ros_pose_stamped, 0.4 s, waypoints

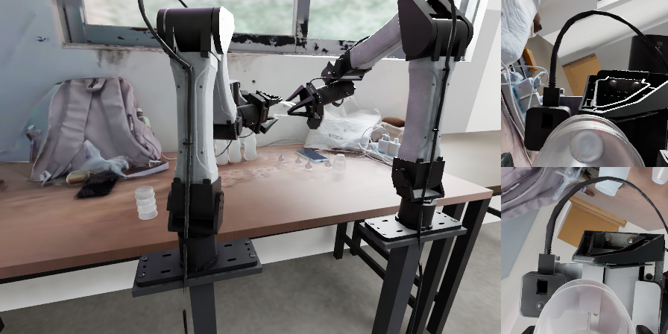R 360 -78 233, 18 93 -32, -90 2 -44, 43. L 361 -34 230, 39 -91 9, -35 -6 94, 62. Camera -369 230 324, 91 -23 -34, -24 -97 0
right_pose: {position: {x: 0.3600, y: -0.0785, z: 0.2330}, orientation: {x: -0.652, y: 0.487, z: 0.251, w: 0.524}}
right_gripper: {position: 0.0428}
left_pose: {position: {x: 0.3614, y: -0.0338, z: 0.2299}, orientation: {x: 0.675, y: 0.020, z: 0.272, w: 0.685}}
left_gripper: {position: 0.0624}

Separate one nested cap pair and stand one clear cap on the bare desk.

right_pose: {position: {x: 0.3600, y: -0.0785, z: 0.2325}, orientation: {x: -0.650, y: 0.491, z: 0.255, w: 0.521}}
right_gripper: {position: 0.0322}
left_pose: {position: {x: 0.3615, y: -0.0339, z: 0.2303}, orientation: {x: 0.676, y: 0.027, z: 0.272, w: 0.685}}
left_gripper: {position: 0.0344}
